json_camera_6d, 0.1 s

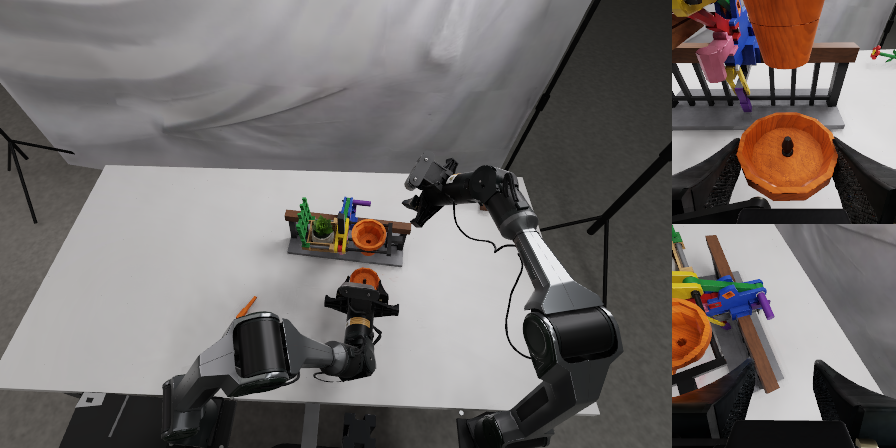R 172 -65 829, -42 0 91, 52 -82 24, 48. L 68 144 892, 13 -55 83, 99 10 -9, 69. Camera 910, 0 -57 -82
{"right": {"position": [0.172, -0.065, 0.829], "rotation": [-0.741, -0.576, -0.346, 0.523, -0.818, 0.240], "gripper": 0.048}, "left": {"position": [0.068, 0.144, 0.892], "rotation": [0.037, -0.832, -0.554, 0.990, 0.104, -0.090], "gripper": 0.069}}

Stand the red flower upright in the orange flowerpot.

{"right": {"position": [0.229, -0.083, 0.884], "rotation": [-0.810, -0.581, -0.078, 0.569, -0.812, 0.134], "gripper": 0.033}, "left": {"position": [0.068, 0.145, 0.892], "rotation": [0.037, -0.832, -0.554, 0.990, 0.105, -0.090], "gripper": 0.056}}
